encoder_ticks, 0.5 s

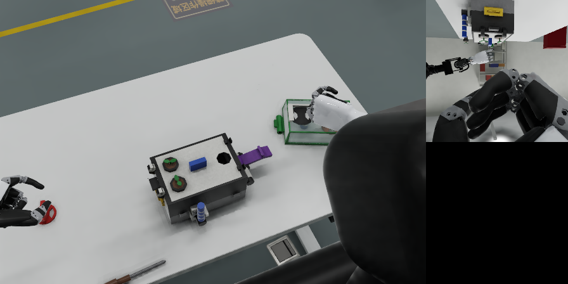R joints 11 -30 77 67 134 -28 4, 506 -373 103, 59 -29 -75, 42 91 -2, 47, tips -68 107 189, -75 175 204, -73 119 151, -92 124 140, -112 129 130. L joints -8 42 -92 -79 75 -38 1, 439 323 243, 15 -95 -28, 99 15 -1, 32, tips 49 112 185, 52 180 196, 53 126 143, 74 131 135, 94 134 126. Camera -26 173 968, 51 -22 -83, -39 -92 0
2175,1705,2923,2811,3569,1725,2094,47,-68,107,189,-75,175,204,-73,119,151,-92,124,140,-112,129,130,1959,2523,1006,1155,2906,1618,2058,32,49,112,185,52,180,196,53,126,143,74,131,135,94,134,126

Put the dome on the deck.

2186,1729,2906,2749,3527,1708,2039,44,-68,106,189,-75,175,204,-73,119,151,-92,124,140,-112,129,130,1959,2523,1006,1155,2906,1618,2058,37,49,112,185,52,180,196,53,126,143,74,131,135,94,134,126
